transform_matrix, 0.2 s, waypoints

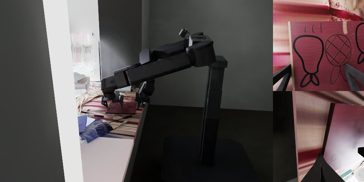R 373 -1 12, 43 -11 -90, 90 17 41, 0. L 530 5 20, -11 -41 -90, -99 -2 13, 100. Camera 158 1499 686, 14 -93 -34, -99 -15 0
right matrix: -0.111 0.896 0.431 0.373 0.979 0.174 -0.109 -0.001 -0.173 0.409 -0.896 0.012; gripper: 0.000
left matrix: 0.071 -0.991 -0.112 0.530 -0.911 -0.018 -0.412 0.005 0.406 0.132 -0.904 0.020; gripper: 0.100

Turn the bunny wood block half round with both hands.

right matrix: -0.086 0.885 0.458 0.396 0.981 0.157 -0.118 -0.006 -0.176 0.439 -0.881 0.021
left matrix: 0.061 -0.989 -0.134 0.521 -0.905 0.002 -0.426 -0.002 0.421 0.148 -0.895 0.024
